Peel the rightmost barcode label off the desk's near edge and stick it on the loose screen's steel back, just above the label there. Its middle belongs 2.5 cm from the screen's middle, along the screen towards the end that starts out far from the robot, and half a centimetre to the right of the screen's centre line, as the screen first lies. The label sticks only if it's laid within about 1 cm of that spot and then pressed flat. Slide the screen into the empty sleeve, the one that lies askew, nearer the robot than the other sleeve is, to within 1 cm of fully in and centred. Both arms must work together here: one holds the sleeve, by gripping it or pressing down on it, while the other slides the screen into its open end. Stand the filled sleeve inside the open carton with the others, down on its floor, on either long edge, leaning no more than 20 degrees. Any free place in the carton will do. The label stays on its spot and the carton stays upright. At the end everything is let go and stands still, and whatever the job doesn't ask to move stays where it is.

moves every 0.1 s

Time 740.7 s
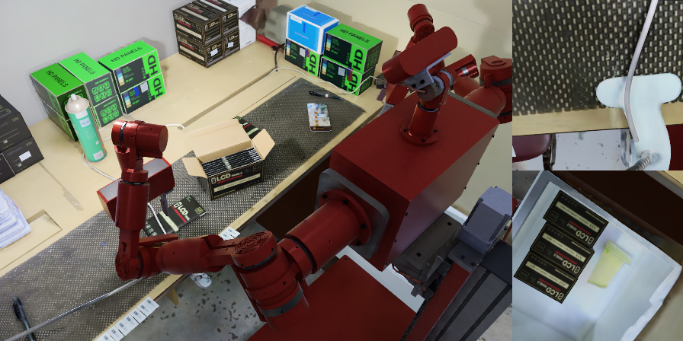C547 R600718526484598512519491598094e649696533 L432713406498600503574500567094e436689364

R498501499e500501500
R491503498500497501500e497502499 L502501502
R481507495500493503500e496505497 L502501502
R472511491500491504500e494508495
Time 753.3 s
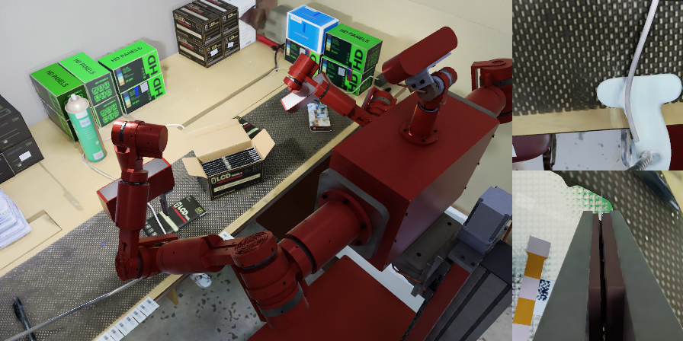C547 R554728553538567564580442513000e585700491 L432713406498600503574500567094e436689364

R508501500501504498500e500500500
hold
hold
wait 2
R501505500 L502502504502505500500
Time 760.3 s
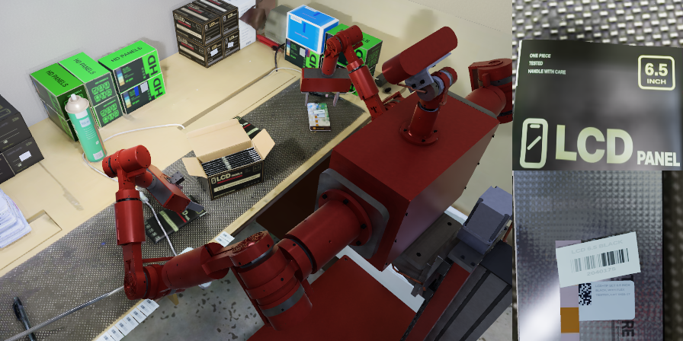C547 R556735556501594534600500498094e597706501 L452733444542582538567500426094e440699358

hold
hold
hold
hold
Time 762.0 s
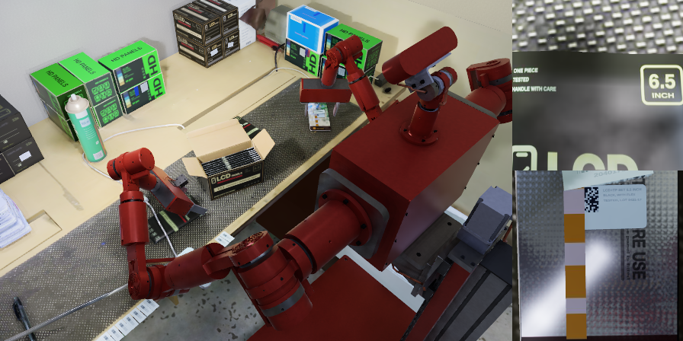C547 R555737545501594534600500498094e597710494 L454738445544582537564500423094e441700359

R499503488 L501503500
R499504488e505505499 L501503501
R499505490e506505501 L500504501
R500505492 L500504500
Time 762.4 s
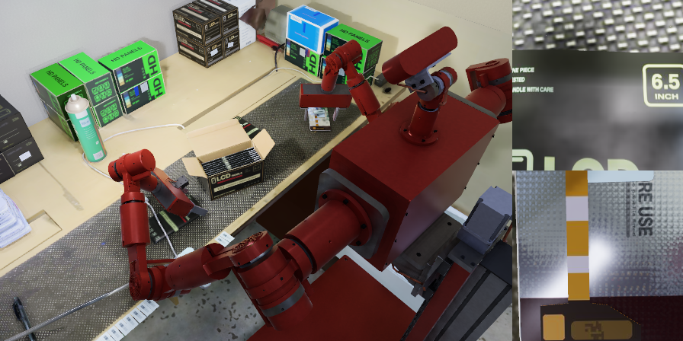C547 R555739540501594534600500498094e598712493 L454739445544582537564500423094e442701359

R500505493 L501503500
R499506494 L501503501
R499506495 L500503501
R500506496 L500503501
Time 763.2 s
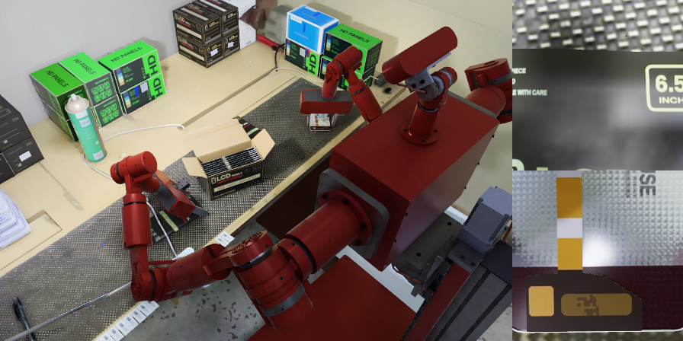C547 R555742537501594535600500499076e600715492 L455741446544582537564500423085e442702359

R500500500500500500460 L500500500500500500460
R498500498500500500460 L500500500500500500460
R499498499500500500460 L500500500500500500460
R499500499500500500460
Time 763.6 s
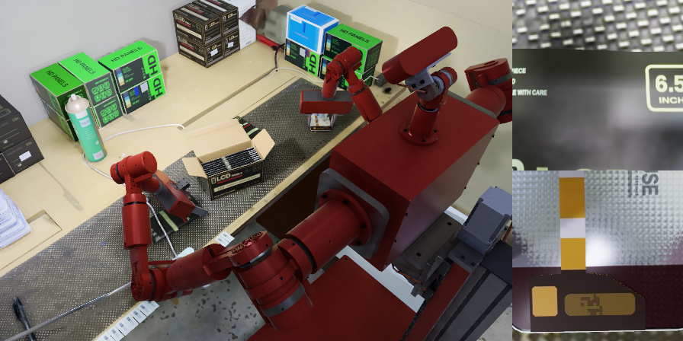C547 R555742537501594535600500498073e600715492 L455741446544582537564500423085e442702359

R500495500 L501498497
R500490500 L502495493500501500490
R500490498500494500490 L503496491501502499490
R500490495500489500490 L504496490501502498490
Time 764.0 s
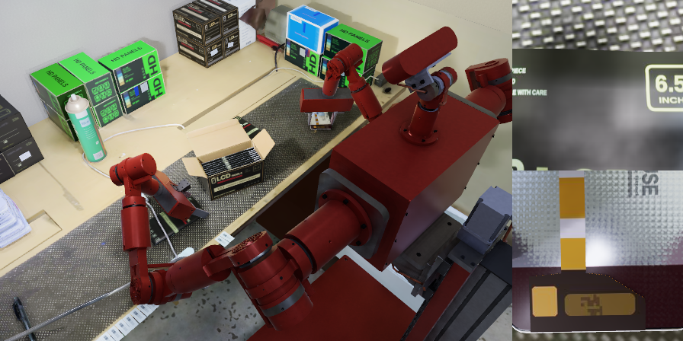C547 R555739535499594534600499504073e600714493 L456740443546581536562500422085e442702356

R501491494500485500490 L505497489501502498490
R501493493500483500490 L505497489501502498490
R501493493500483501490 L506497490501503498490
R501493492500482500490 L506496491501504498490
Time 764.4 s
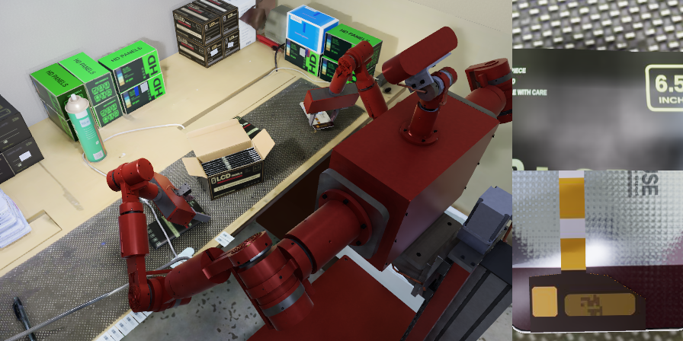C547 R555735532490594533595500530073e603715495 L459739438549579536559500419085e442703353

R501494492500482500490 L507496491502504498490
R501494493500482500490 L508496491502505498490
R502493493500482500490 L508496492501506497490
R502493493500482500490 L509496493501506497490
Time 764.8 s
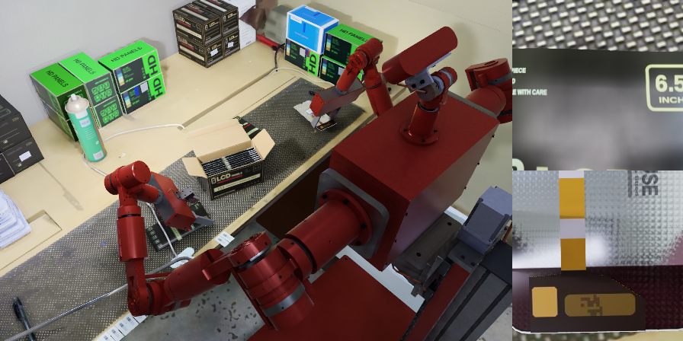C547 R556732529481594529583500555073e606715498 L462737435555577533552500414085e442704352

R501494493500483500490 L510496494501506497490
R501493492500483500490 L511495496502506497490
R501493492499482500490 L510494498502506497490
R501493493499482500490 L511494499502506496490
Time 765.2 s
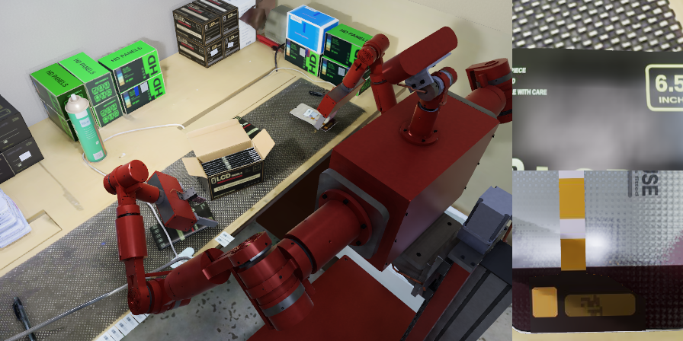C547 R556730525475594522565500576073e608714502 L467735433561573530543500410085e442704352

R501493493500482501490 L511493500502505497490
R501493492500482501490 L511493501502505497490
R501493492500483500490 L509493501502504497490
R501492493500482500490 L509492502501503496490
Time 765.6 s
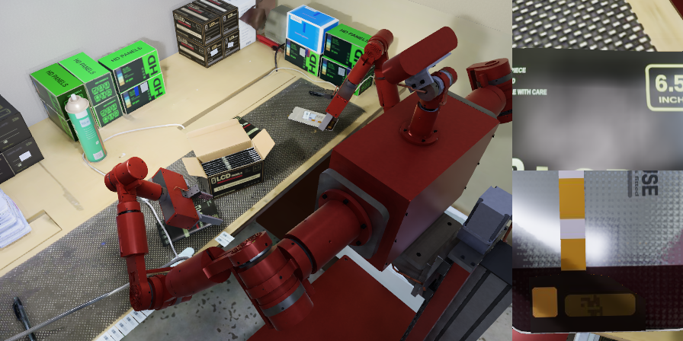C547 R556727522470594515545501589073e610713504 L470733433566570528538501407085e442703354

R501493493500482500490e506494513 L509492502501502496490
R501493492500483500490e506494513 L509491502502501497490
R502493492500482500490 L508491501502500497490
R502493493500482500490 L508491501502499497490
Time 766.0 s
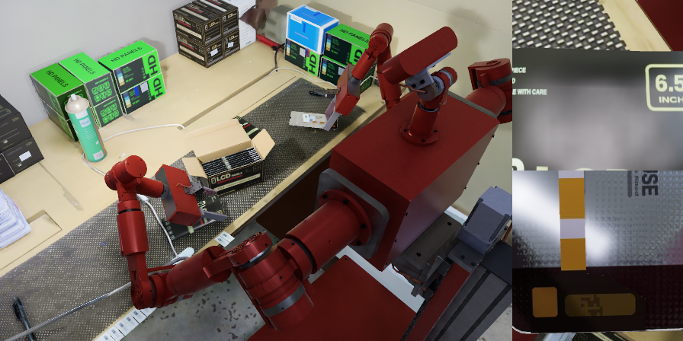C547 R557723518466594505515500599073e611711509 L474729434570565529536503407085e443704355

R501496496500490500490 L506493501
L504495501501499498490
L503496500
L502497500
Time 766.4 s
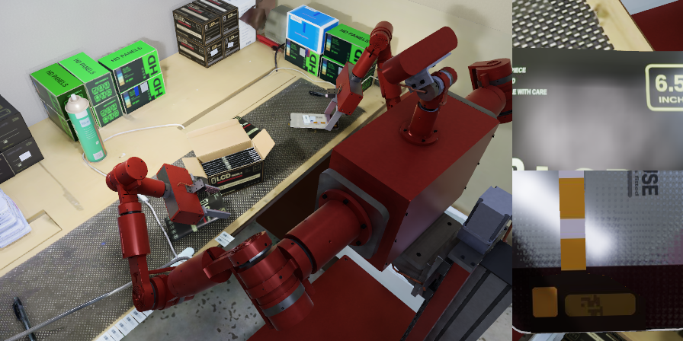C547 R557723518466594503509500600073e612710511 L476727435571564530537503407085e443705355

Re505498506 L502497500500499499490
Re506498507 L502497500
L502498500501500499490
L501498500
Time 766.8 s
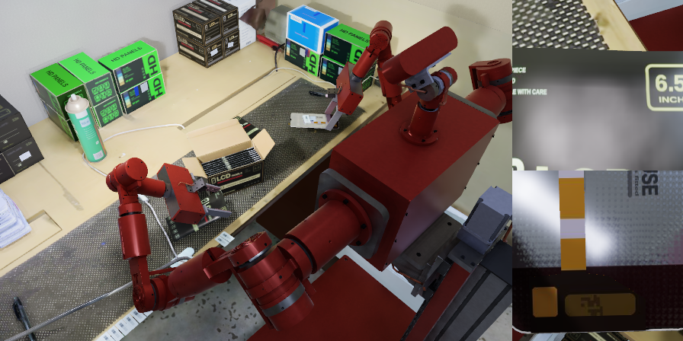C547 R557723518466594503509500600073e613710512 L477726435572562531538503407085e444705354

L501498500500499499490
L501497500
L502497500
Re506498507 L502498500501499499490
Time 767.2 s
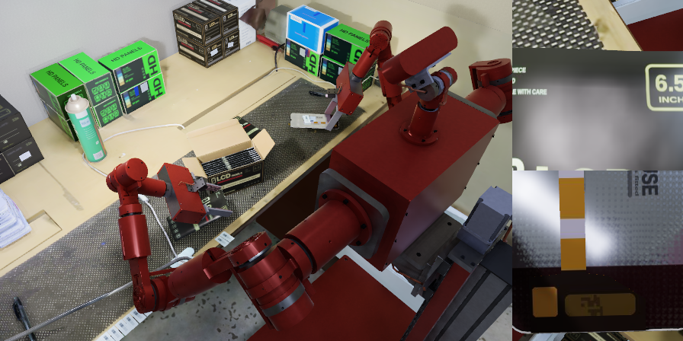C547 R557723518466594503509500600073e613709512 L477725435572562532538504408085e444705354

Re506497507 L501498500
L501498500
L501498500500499499490
L501498500
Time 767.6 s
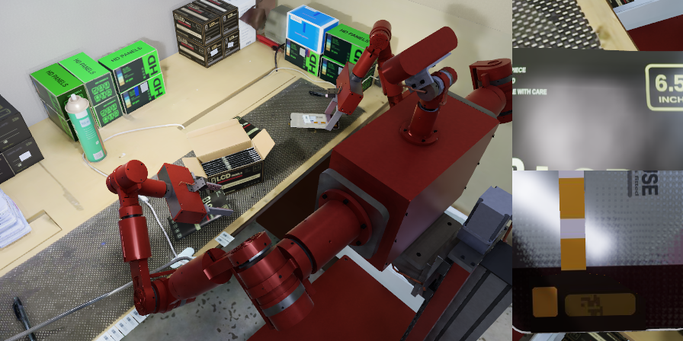C547 R557723518466594503509500600073e614709514 L478724435572561533539504408085e444706353

L501497500
L501498500
hold
Re504498504
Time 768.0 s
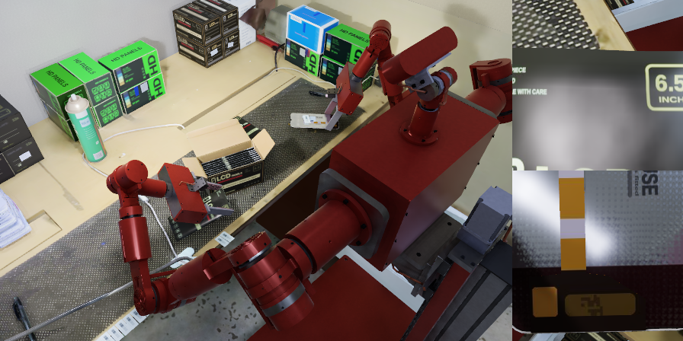C547 R557723518466594503509500600073e614709514 L478724435572560534539504408085e444706353

Re504498504
hold
hold
hold
R500500497500497500490e501499502
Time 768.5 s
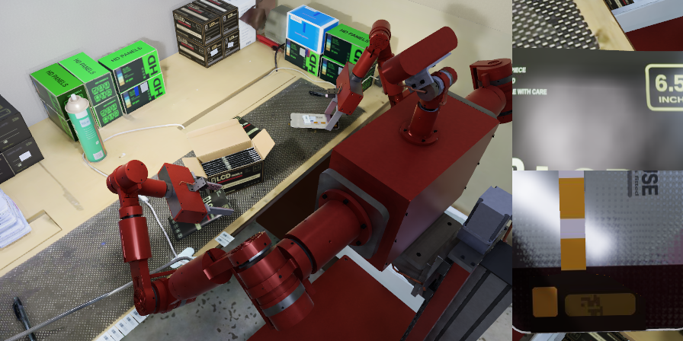C547 R557723518466594503509500600073e615708515 L478724435572560534540504408085e444706353

R499499490500487499490e500497503
R499497482500475498490e498494505
R501496476500467499490e498492507
R504494473500463500490e499491508
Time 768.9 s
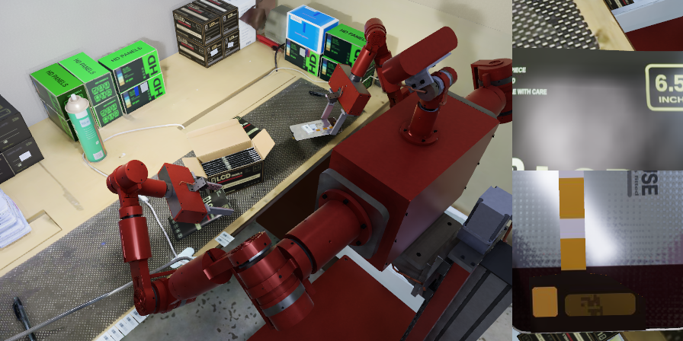C547 R557721509469594490469500595073e614706517 L478724435572560534540504408085e444706353

R506493473499463500490e499490508
R508493476499466501490e498491508
R508494482499473502490e499493506
R505496489499484501490e499495504
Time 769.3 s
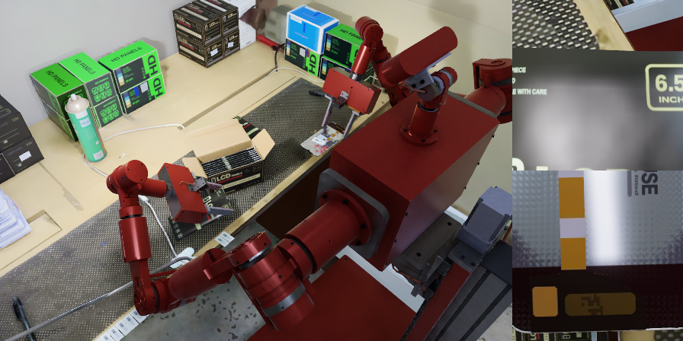C547 R560719500475594476432500573073e614703519 L478724435572560534540504408085e444706353

R502498496499494500490e499497502
hold
hold
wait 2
L509495502500502501490e500499506
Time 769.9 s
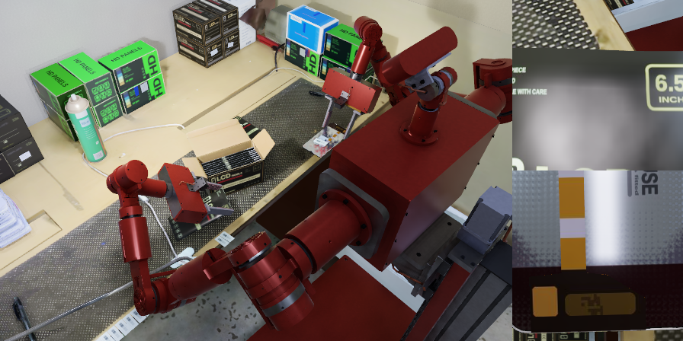C547 R560718499476594474428501569073e614702520 L478723435572561533539504408085e444705355

L530484506499508505490e500491524
L552473508497515512490e500479546
L561468504498518518490e502468558
L558470498500518521490e506463558
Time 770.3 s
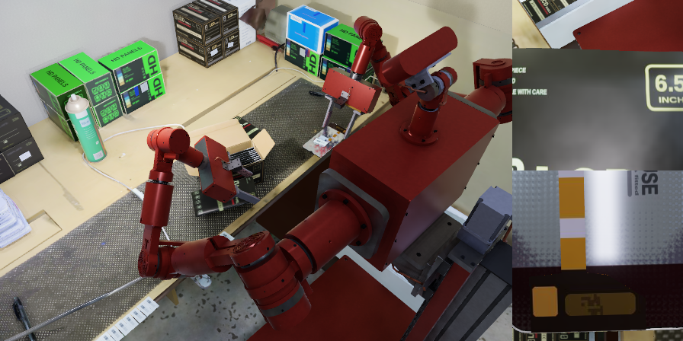C547 R560718499476594474428501569073e614702520 L500712437564575516519505402085e445697372

L544477494501514520490e508463549
L526487495501509514490e506474530
L509495498501504505490e503489512
L501498500
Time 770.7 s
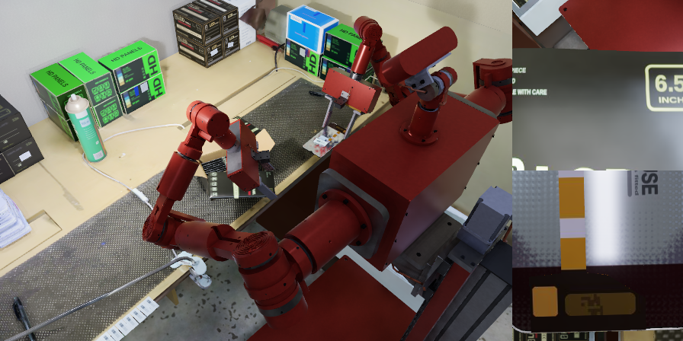C547 R560718499476594474428501569073e614702520 L510707435553584511507508401085e447687384

hold
hold
hold
L502502503499498500490e502501502
L507507513498493500490e508505506
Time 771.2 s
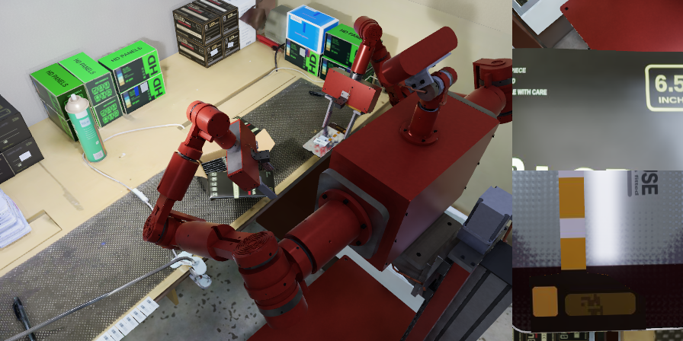C547 R560718499476594474428501569073e614702520 L510707436553584511507508401085e447687384

L513512524497487500490e516509511
L520516533497482500490e523512515
L525518539497479500490e529514518
L529517543497477499490e534515519
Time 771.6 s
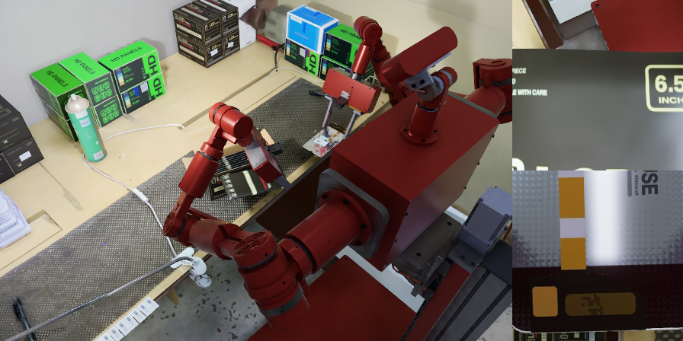C547 R560718499476594474428501569073e614702520 L519715452548585522538503407085e458693391

L531514543498477498490e536514519
L531510540500478498490e535512516
L530505537501480498490e533509514
L527501531502483497490e530507512
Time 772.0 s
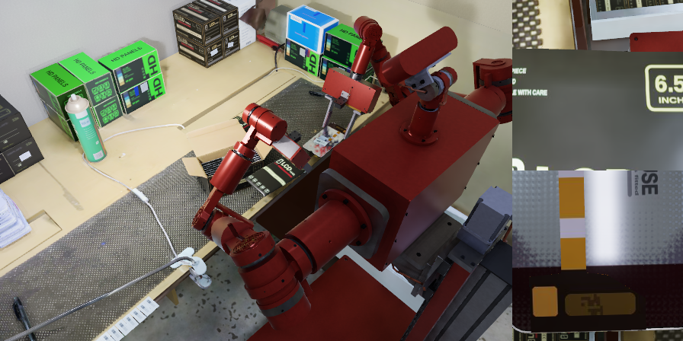C547 R560718499476594474428501569073e614702520 L531718469541584536566501425085e472698398

L519498523503487498490e522506507
L512498513502492498490e513503504
L505499505e506501502
hold
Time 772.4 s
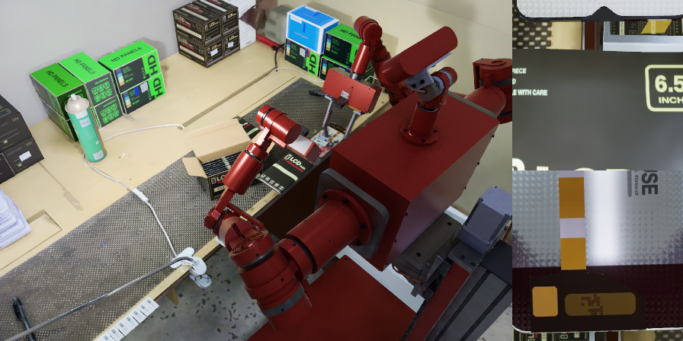C547 R560718499476594474428501569073e614702520 L536718474539582542573501431085e477699399

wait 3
R499500499
R498499499
R498499499
R498500499
R498500499
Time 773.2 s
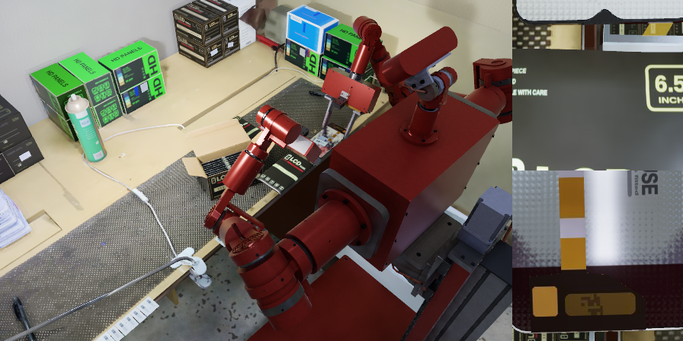C547 R560718499476594474427501569073e613702520 L536718474539582542573501431085e477699399

R498499498500501500490
R498499498e502497504
R498500499e502496505
R498500500
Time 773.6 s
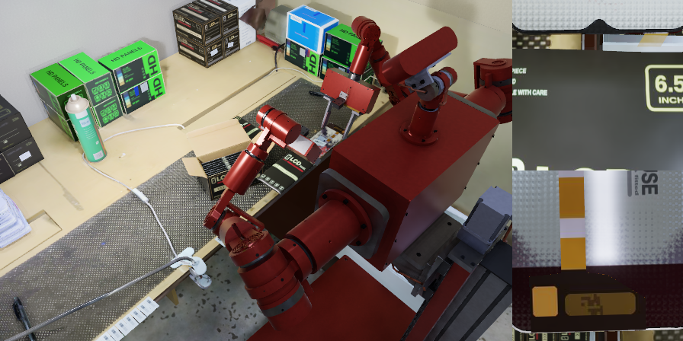C547 R559718498476594474428501569073e613701521 L536718474539582542573501431085e477699399

R498500499
hold
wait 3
R498499499
R497499499500501500490
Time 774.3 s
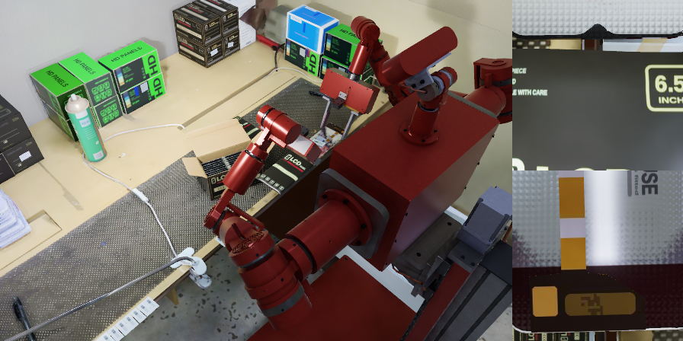C547 R558718498476594474428501570073e613701521 L536718474539582542573501431085e477699399

R498499498
R498500498
R498500498
R498500498
